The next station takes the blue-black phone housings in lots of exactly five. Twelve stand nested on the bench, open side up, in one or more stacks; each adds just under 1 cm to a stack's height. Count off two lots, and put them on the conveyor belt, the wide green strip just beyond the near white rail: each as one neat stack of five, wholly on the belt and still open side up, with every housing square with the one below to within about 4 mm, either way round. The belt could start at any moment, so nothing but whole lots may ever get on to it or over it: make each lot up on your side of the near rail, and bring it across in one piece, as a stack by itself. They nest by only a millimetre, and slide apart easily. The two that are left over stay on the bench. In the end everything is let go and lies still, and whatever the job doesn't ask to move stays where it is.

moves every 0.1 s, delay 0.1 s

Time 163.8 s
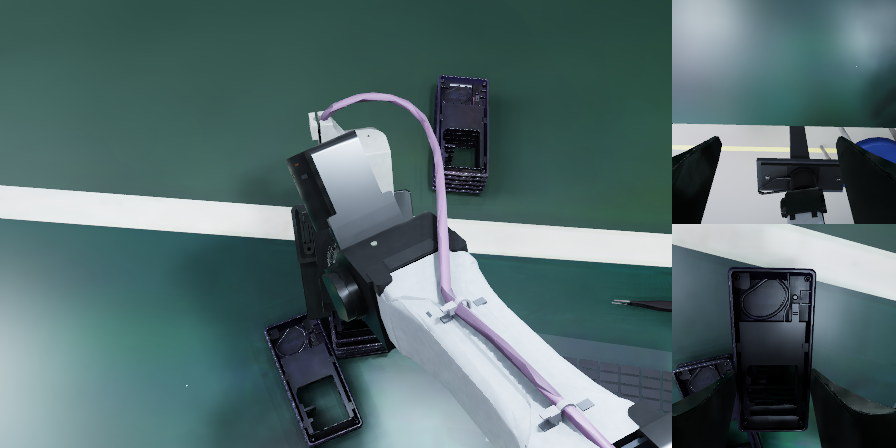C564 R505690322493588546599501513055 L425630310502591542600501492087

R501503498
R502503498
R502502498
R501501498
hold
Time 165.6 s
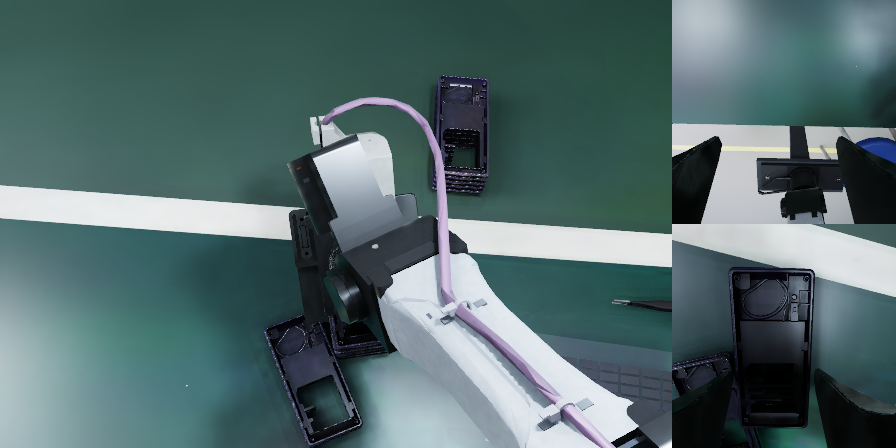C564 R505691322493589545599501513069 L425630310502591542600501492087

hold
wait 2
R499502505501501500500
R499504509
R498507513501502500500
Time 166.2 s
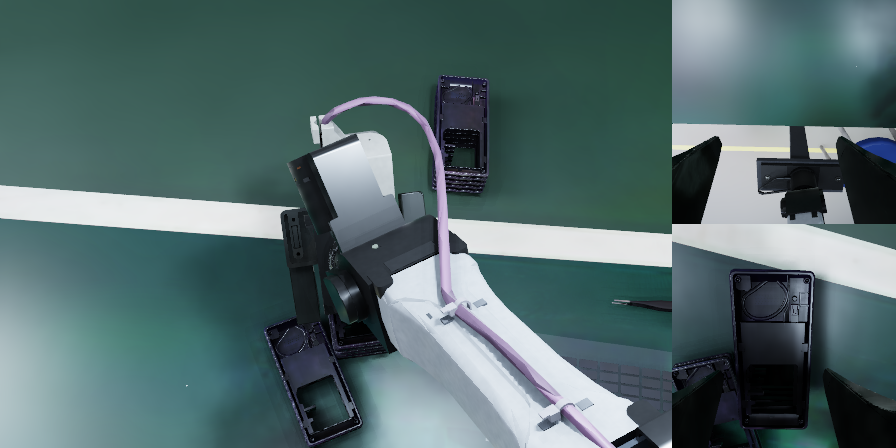C564 R505691322493588546599501513076 L425630310502591542600501492087

R498510515
R497511516501502500500
R497510516502502500500
R499512513502502500500
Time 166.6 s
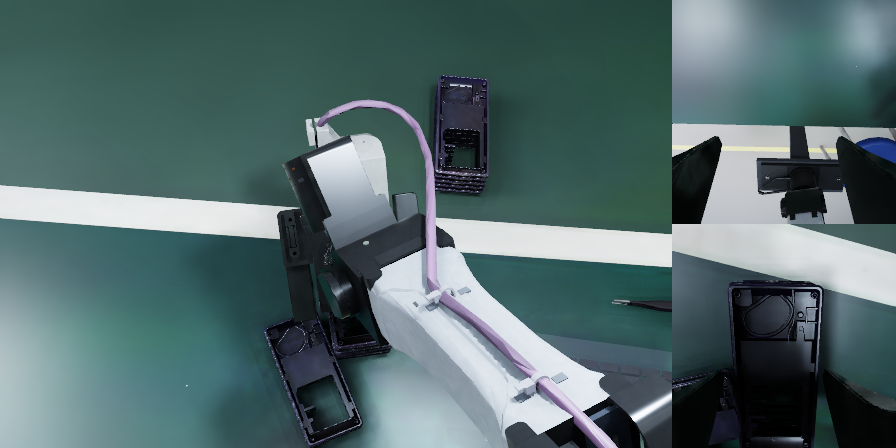C564 R504696324493589545599501513076 L425630310502591542600501492087

R500514511
R502513507
R504515503
R505512500
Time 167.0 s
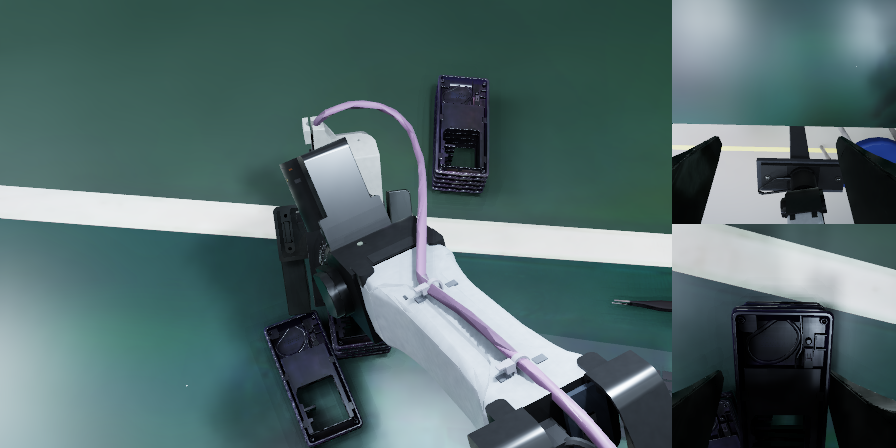C564 R503699327492587548599502512076 L425630310502591542600501492087

R506511499498502498500
R506508499498502498500
R506507499498502498500
R505507499
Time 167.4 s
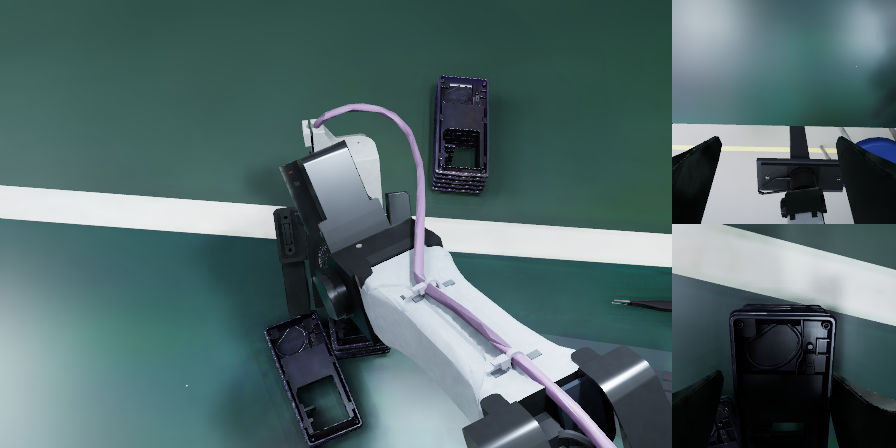C564 R503700327492588548599502512076 L425630310502591542600501492087

R505507499
R505505500
R504502500
R502500500
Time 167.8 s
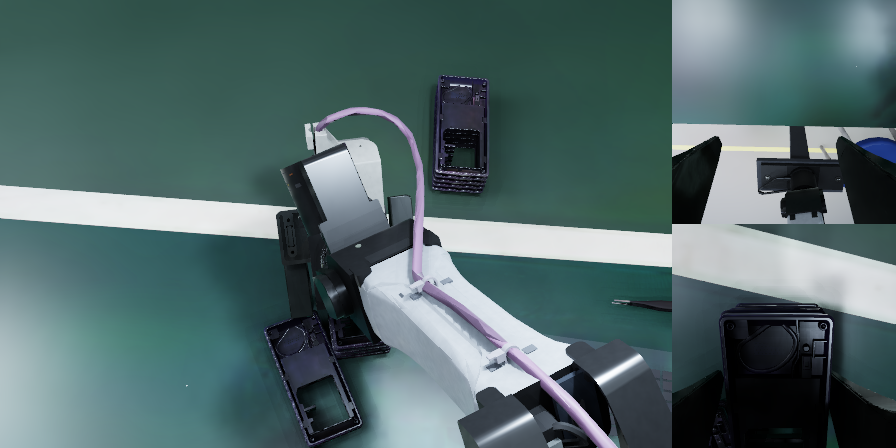C564 R504702327494588547599501511076 L425630310502591542600501492087

hold
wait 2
R499500501501500500495
R499500501501500501495
R499500500500500501492
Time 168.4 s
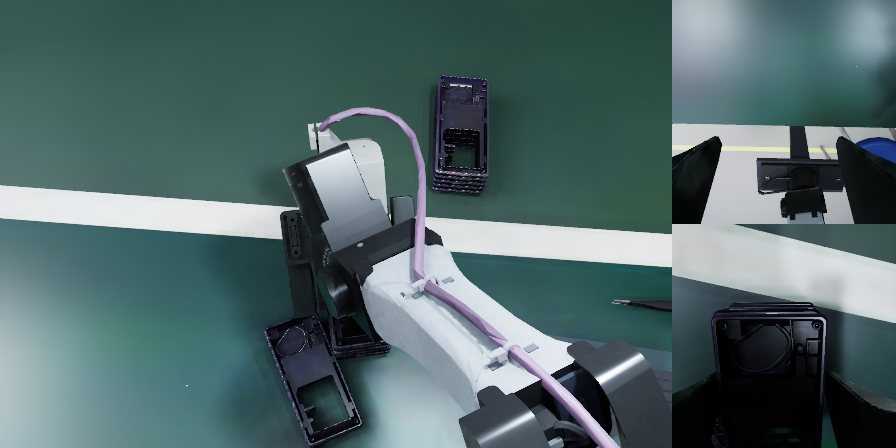C564 R504702327495588546599500510073 L425630310502591542600501492087

R499500500500500501492
R499500500500500500492
R499500500500500500492
R499500500500499500492
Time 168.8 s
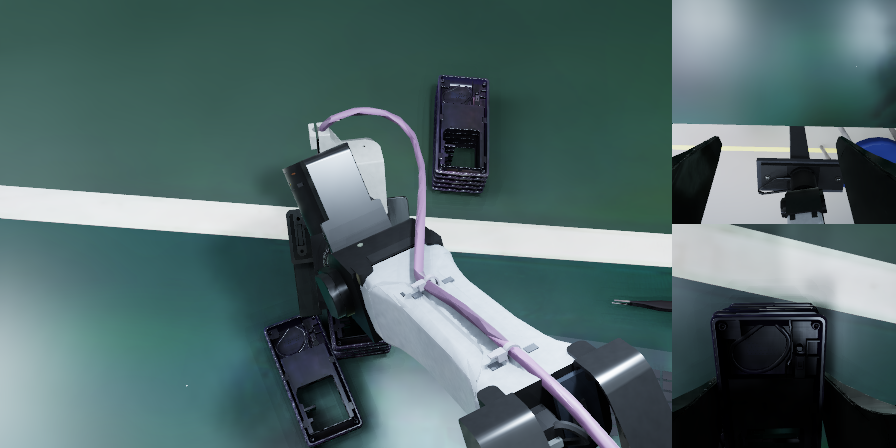C564 R504702327495588547599501510062 L425630310502591542600501492087

R499500500500499500492
R499500500500499500492
R499500500500499500492
R500500500500500500492
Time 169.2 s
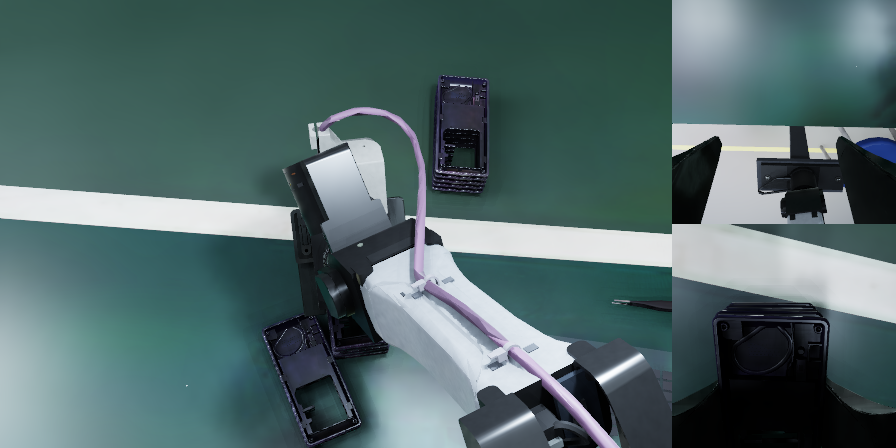C564 R504702327495588547599501510055 L425630310502591542600501492087

R499500500500500500495
R499500500500500500506
R499496501501500501500
R499493502502500501500
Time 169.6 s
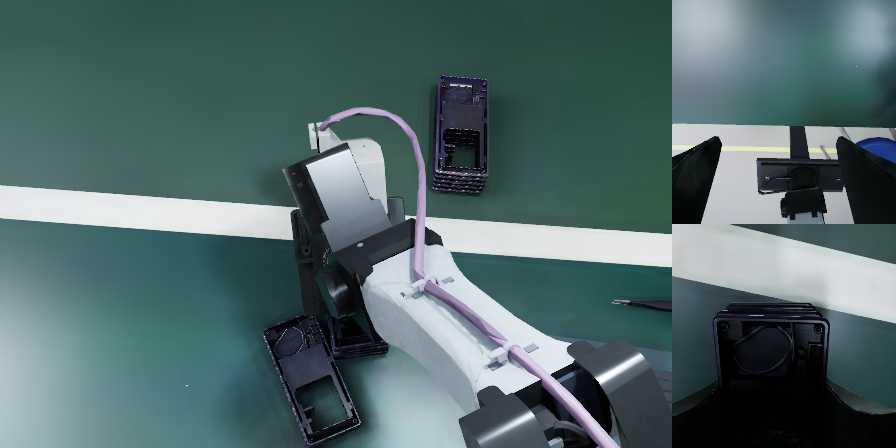C564 R504702327495588547599501510055 L425630310502591542600501492087

R498487503503500502500
R497482504505500503500
R498478504503500502500
R499474503502500501500
R499470504501500501500
R497467508502500501500
R496469511505500503500
R495472512506500504500
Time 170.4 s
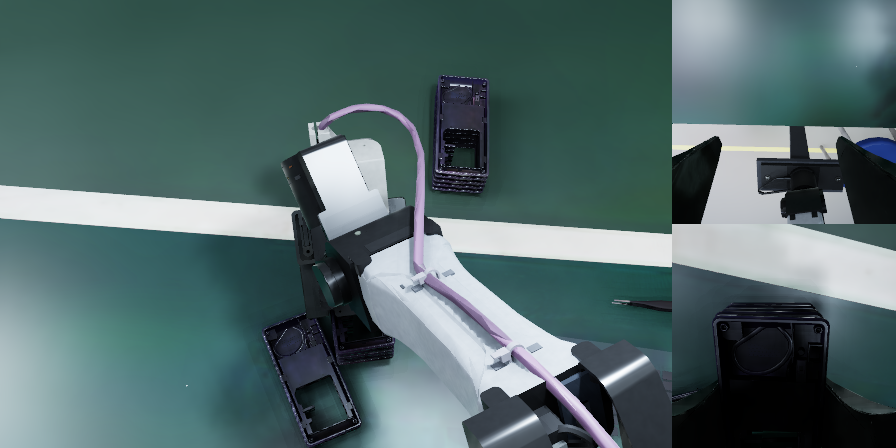C564 R505700325497591542599499510055 L425630310502591542600501492087

R497477509505500503500
R496477509506500503500
R497477509506500503500
R497477509505500503500
R497478509505500503500
R497483507504500502500
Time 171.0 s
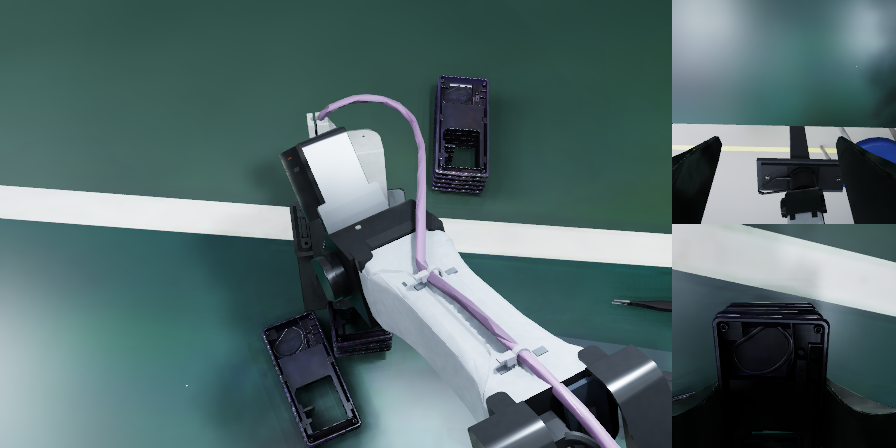C564 R505697327496590544600500510055 L425630310502591542600501492087

R499491503
hold
R500502498
R500502499
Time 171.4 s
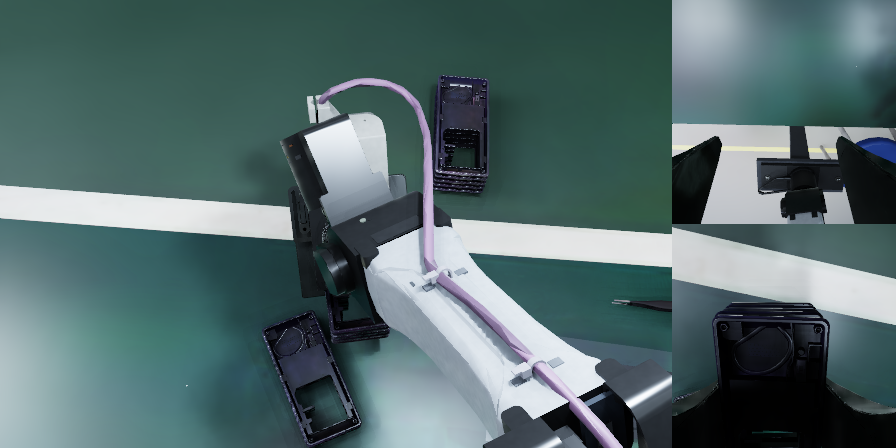C564 R504693328495588547600501510055 L425630310502591542600501492087

R500502499
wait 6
R508501501
R517501502500501500500
R536500504500504500500
R552500504500506500500
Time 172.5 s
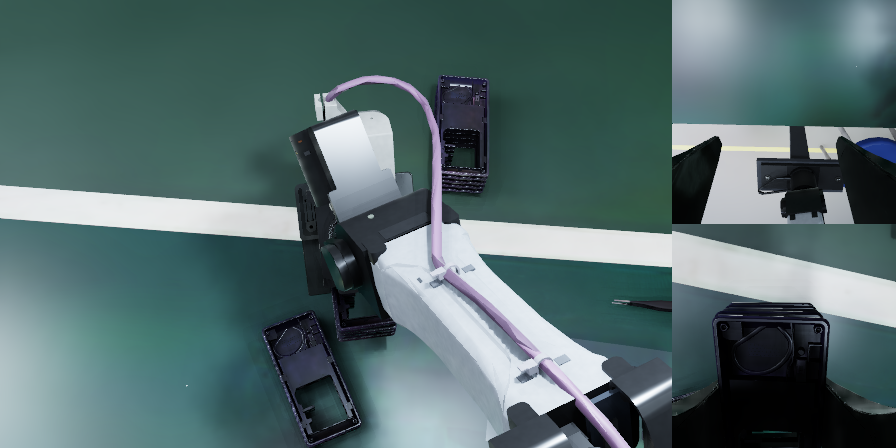C564 R507693329495588547600501509055 L425630310502591542600501492087

R563499504500506500500
R566499504500506500500
R565500503499505500500
R563501503499504500500
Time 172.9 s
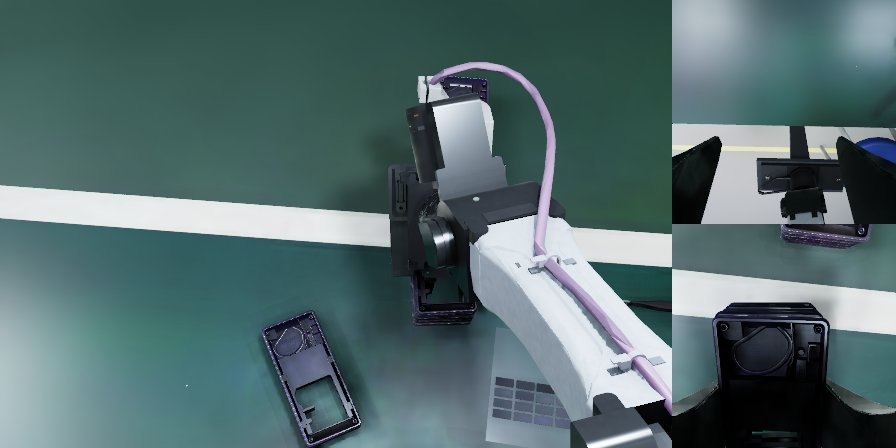C564 R528692332500588548600501498055 L425630310502591542600501492087

R561502506499503500500
R559502509499503500500
R552501521500502500500
R545501534500501500500
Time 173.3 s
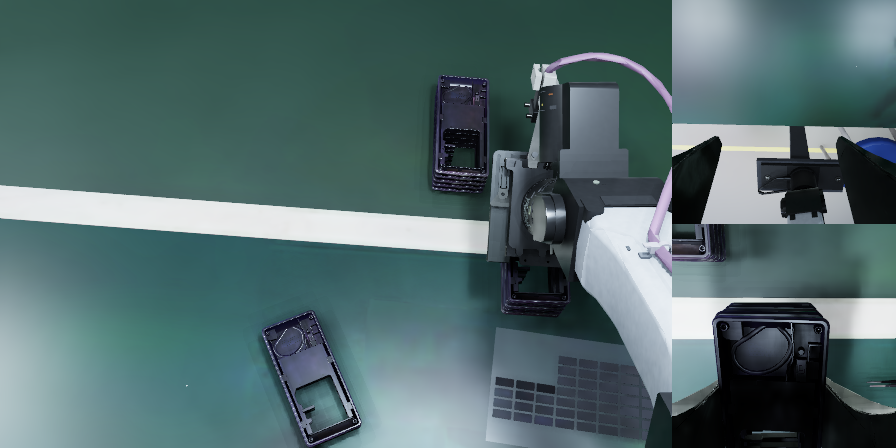C564 R551691334505588547599501489055 L425630310502591542600501492087

R533508544
R526515546497498501500
R518516550497498501500
R515514552498498501500
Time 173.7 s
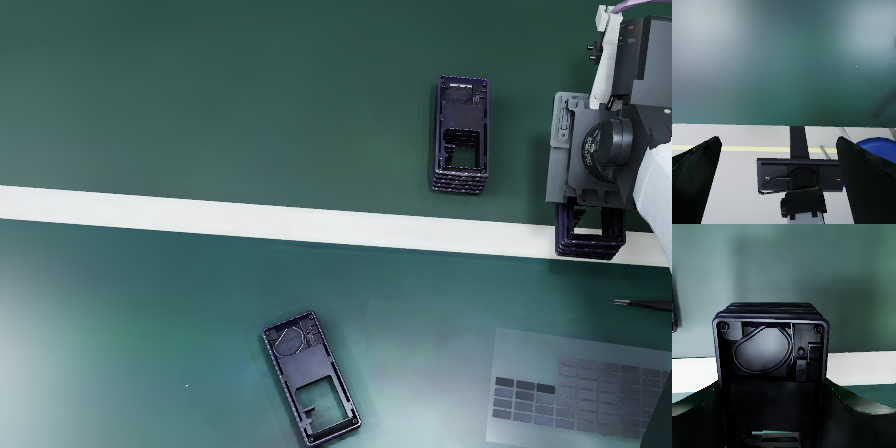C564 R564688349506587548599500487055 L425630310502591542600501492087

R512514551
R512517548
R509527533
R506536521
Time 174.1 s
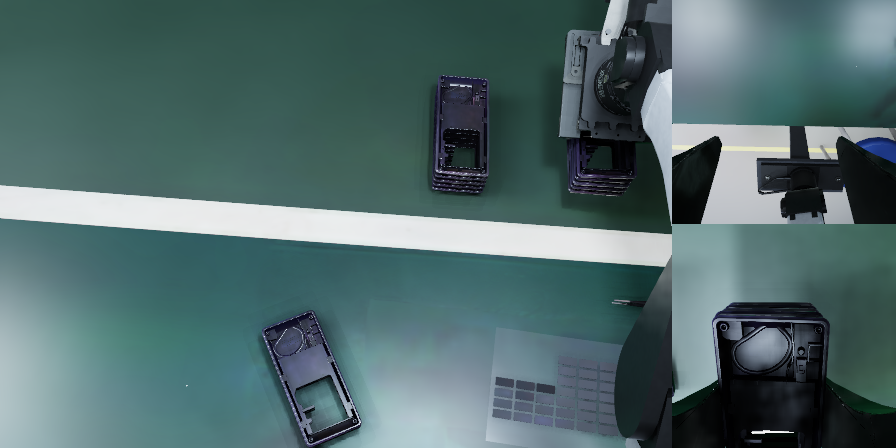C564 R569688366505587549599501488055 L425630310502591542600501492087

R503540507496499501500
R502539504497499501500
R501532502
R501529499497500501500
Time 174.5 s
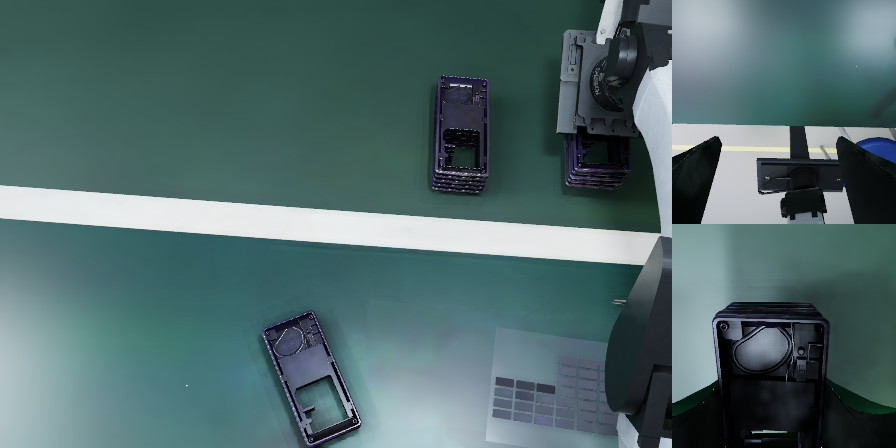C564 R570695370505587550599500489055 L425630310502591542600501492087

R500530494495500501500
R500530493494500501500
R500530493494500502500
R500530493494500502500
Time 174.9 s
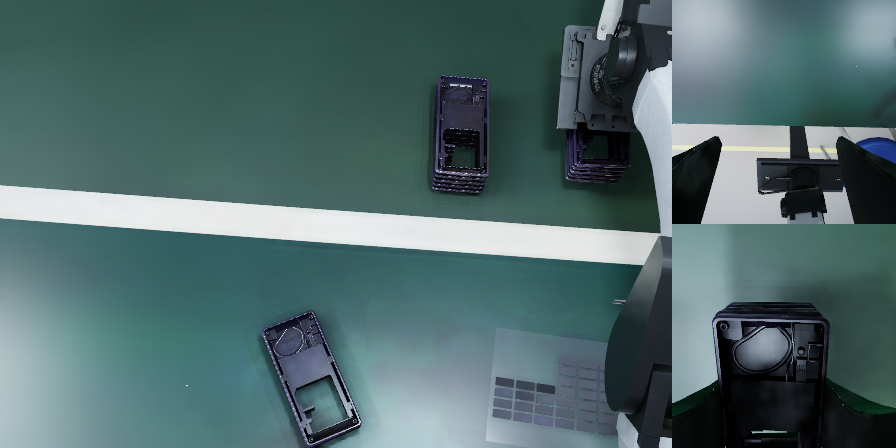C564 R570694371506586551599500489055 L425630310502591542600501492087

R500530493494500501500
R500528493494500501500
R500524494495500501500
R500515495497500501500
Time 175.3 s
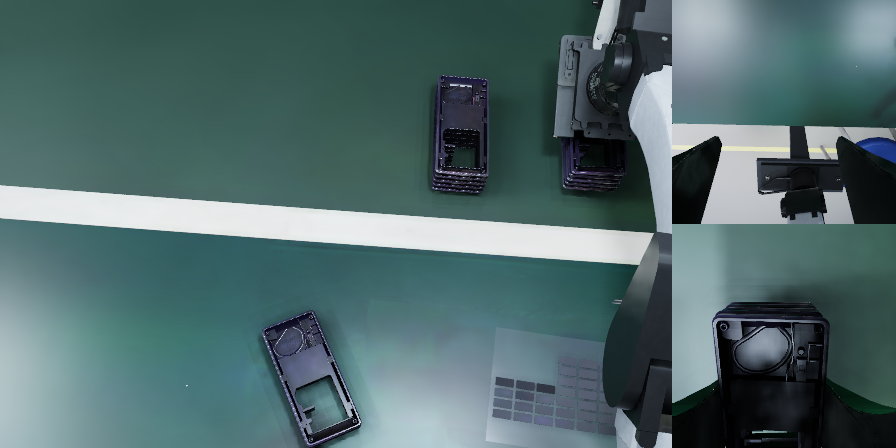C564 R570699370505587548599501489055 L425630310502591542600501492087

R500506497
hold
hold
hold
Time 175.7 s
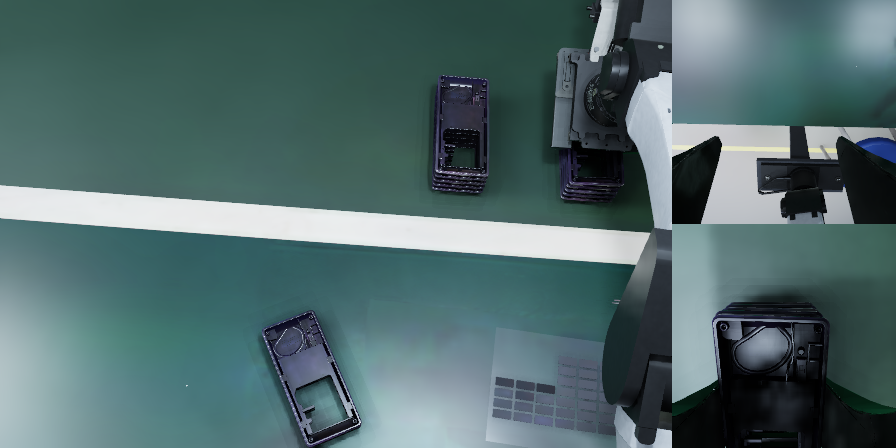C564 R570702369504589546599501489055 L425630310502591542600501492087

hold
R500499500500500500522
R500499500500500500522
R500499500500500500514
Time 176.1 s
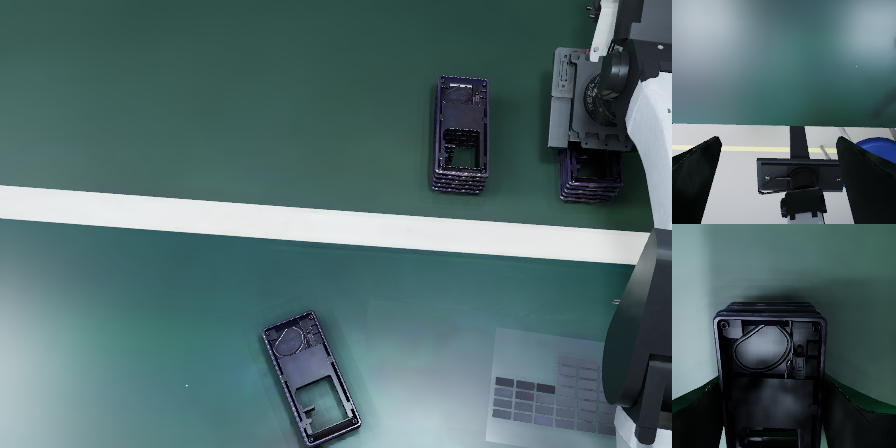C564 R570702369504589546599501489070 L425630310502591542600501492087

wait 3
R500491496
R499483491
R499468483
R499450477
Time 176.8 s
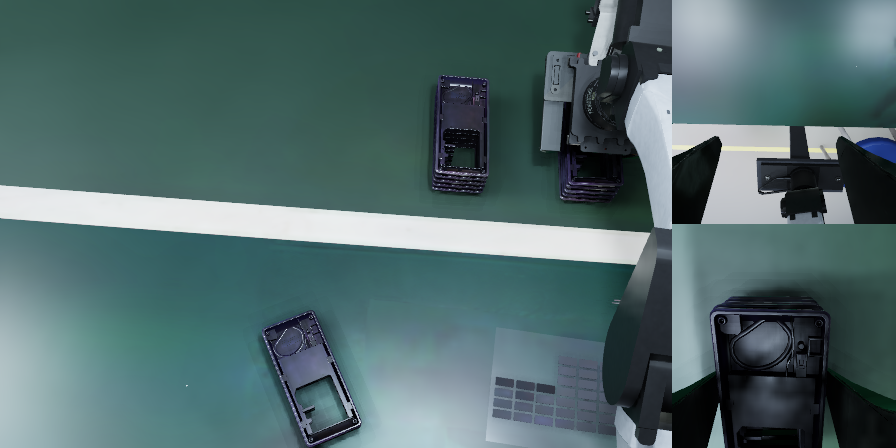C564 R570703367504590544599501489077 L425630310502591542600501492087

R499432477504500499500
R500419480507500499500
R500421483507500499500
R500431484506500499500
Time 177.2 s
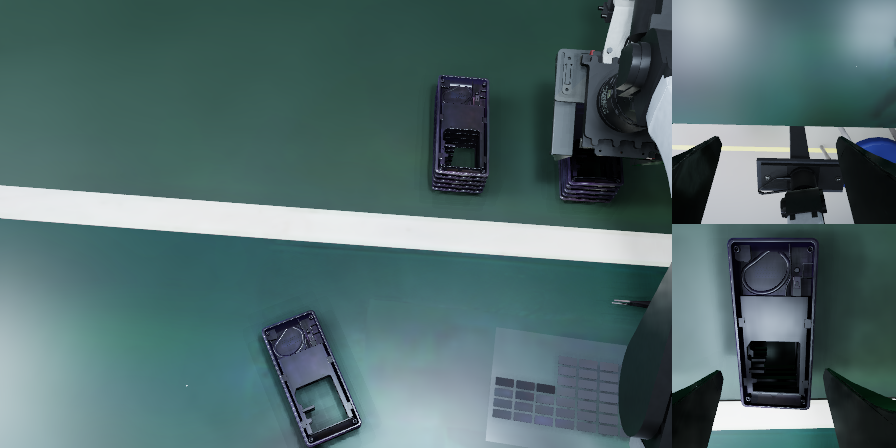C564 R569688358503590543599502489077 L425630310502591542600501492087

R500449488505500499500
R501458493505500499500
R501466498505500499500
R501469501506500499500
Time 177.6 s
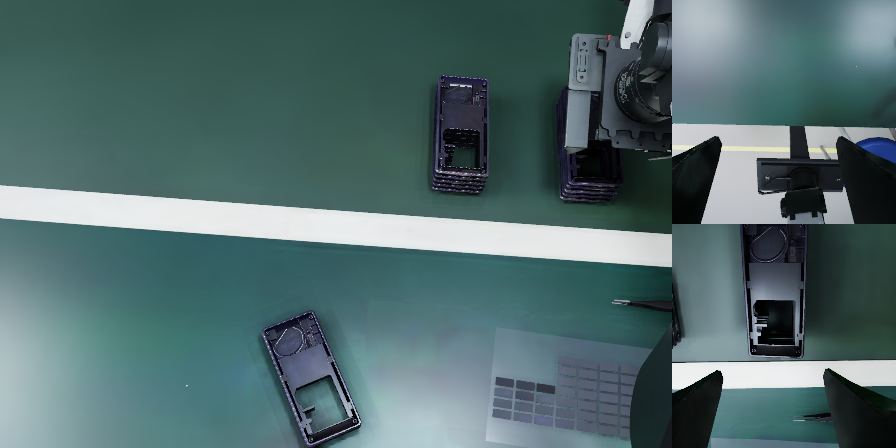C564 R568679353503591542599502489077 L425630310502591542600501492087

R501470504507500499500
R501470504507500499500
R502470504507500499500
R502470504507500499500
R501473504506500499500
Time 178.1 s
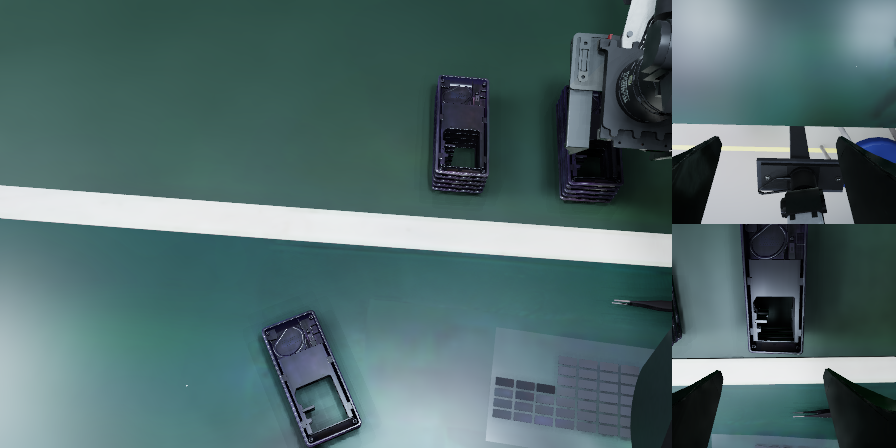C564 R568677353503591542599501489077 L425630310502591542600501492087

R500481503504500499500
R500494501
R500504499
R500507498
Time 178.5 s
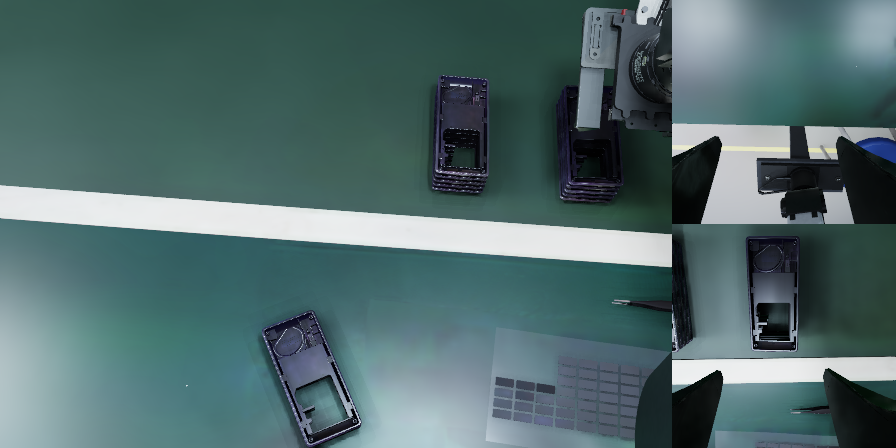C564 R569670355504588548599501489077 L425630310502591542600501492087

R499506499
R500506499
R500506499
R500506500
R500505500
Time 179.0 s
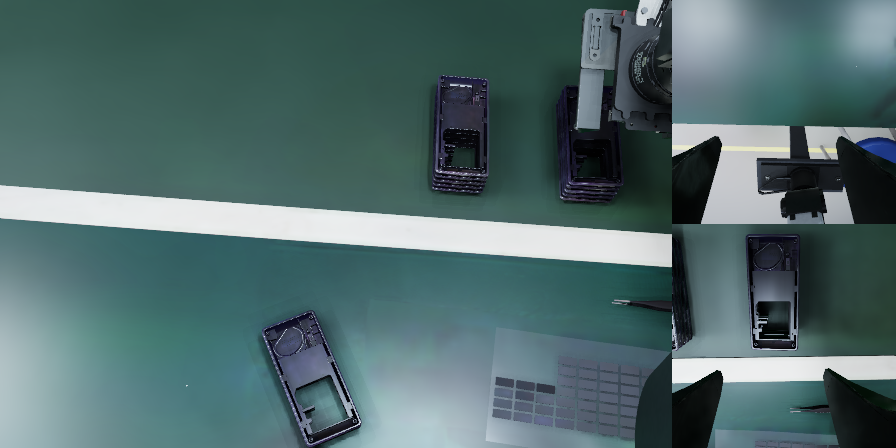C564 R569670354504588547599501489077 L425630310502591542600501492087

R500505500
R500505500
R500505500
R500505500
R500505500
R500505500
R500505500
R499505500
R499505500
R500504500
R500503499
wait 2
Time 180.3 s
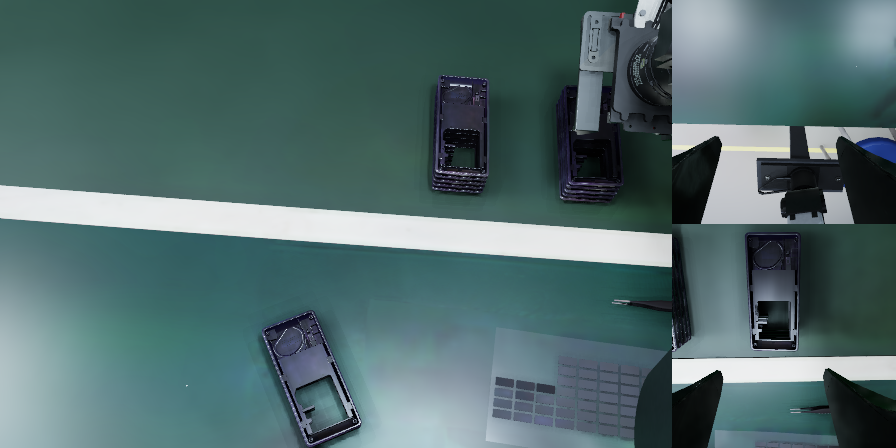C564 R569671354504588547599501489077 L425630310502591542600501492087

done
